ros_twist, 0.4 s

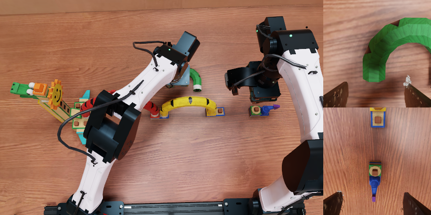R 319 -237 186, 0 0 -100, 100 2 0, 59. L 426 -12 61, 26 -2 -96, -6 -100 1, 54. Camera 19 24 908, 34 1 -94, -2 -100 -1

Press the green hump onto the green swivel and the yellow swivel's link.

right_twist: {linear: {x: 0.000, y: 0.000, z: 0.000}, angular: {x: 0.00, y: 0.00, z: 0.00}}
right_gripper: {position: 0.059}
left_twist: {linear: {x: 0.017, y: 0.000, z: -0.062}, angular: {x: 0.00, y: 0.00, z: 0.00}}
left_gripper: {position: 0.054}
